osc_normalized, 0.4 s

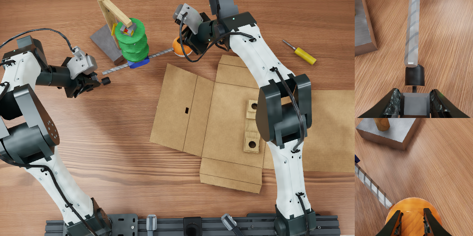R 540 21 101, 28 70 -66, 92 -40 -2, 21. L 426 290 64, 24 -65 -72, -92 -38 3, 22. Camera 20 2 890, 32 4 -95, -1 -100 -5

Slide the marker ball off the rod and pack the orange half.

[0.014, -0.039, 0.001, 0.006, -0.003, 0.000, 1.00, -0.032, 0.079, -0.001, 0.002, 0.003, -0.008, 1.00]
